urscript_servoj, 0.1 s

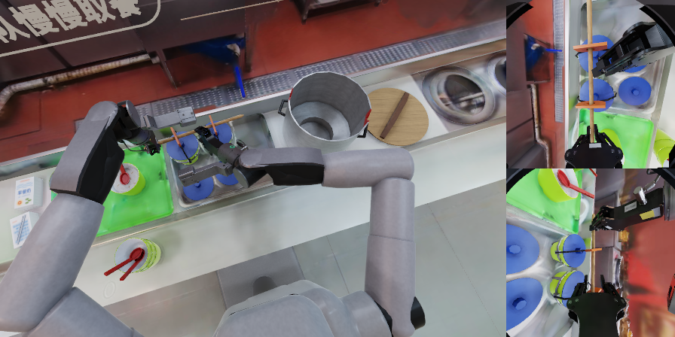R joints 96 29 -99 -101 26 47 7, 574 51 170, 79 39 -47, 50 3 87, 30. L joints -121 23 130 -64 -43 29 -65, 599 192 155, 28 1 -96, -96 -5 -28, 9. Camera 187 4 845, 32 -11 -94, -31 -95 0
servoj([1.6771, 0.5081, -1.7317, -1.7604, 0.4608, 0.8154, 0.1265]) # right
rq_move(148) # right
servoj([-2.1147, 0.4073, 2.2636, -1.1118, -0.7468, 0.5126, -1.1326]) # left
rq_move(221) # left

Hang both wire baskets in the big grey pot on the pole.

servoj([1.6773, 0.5092, -1.7362, -1.7552, 0.4608, 0.8100, 0.1238]) # right
rq_move(145) # right
rq_move(255) # left
